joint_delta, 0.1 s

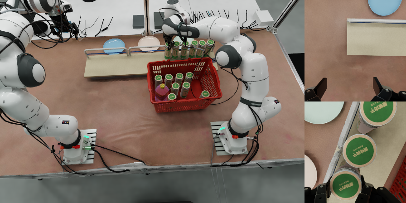R joints 20 42 16 -70 -11 111 104, 644 -144 190, -1 1 -100, -94 -35 0, 53. L joints -2 3 0 -96 0 93 -4, 549 496 398, -9 0 -100, 1 -100 0, 89. Camera -293 11 1165, 44 -1 -90, -6 -100 -2

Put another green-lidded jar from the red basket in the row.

R500500500499500501501516 L500500500500500500500501
